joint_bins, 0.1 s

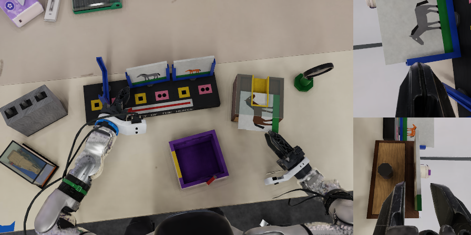R joints -10 -81 58 16 -34 -20 -66, 252 -244 68, 83 55 0, 0 1 100, 27. L joints -35 51 -39 -4 34 11 -8, 400 110 107, 87 -42 -26, -23 12 -96, 0. Camera 70 17 958, 28 -3 -96, -11 -99 0

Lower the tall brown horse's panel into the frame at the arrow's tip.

125 130 127 127 129 128 133 91 128 128 128 128 128 128 128 0
